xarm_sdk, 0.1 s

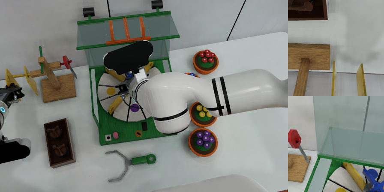R 456 6 127, 60 13 -79, 22 -98 0, 0. L 514 329 103, 77 3 -64, -4 100 -1, 3. Camera 103 35 782, 42 -8 -90, -19 -98 0
right.set_servo_cartesian([456.2, 6.4, 127.1, 179.8, -38.0, 12.6])
right.set_gripper_position(0)
left.set_servo_cartesian([513.9, 328.5, 102.5, -179.5, 50.3, -177.3])
left.set_gripper_position(38)

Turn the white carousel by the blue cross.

right.set_servo_cartesian([453.6, 6.0, 132.1, 179.8, -37.9, 12.6])
left.set_servo_cartesian([514.5, 323.8, 102.2, -180.2, 49.8, -178.3])
left.set_gripper_position(0)
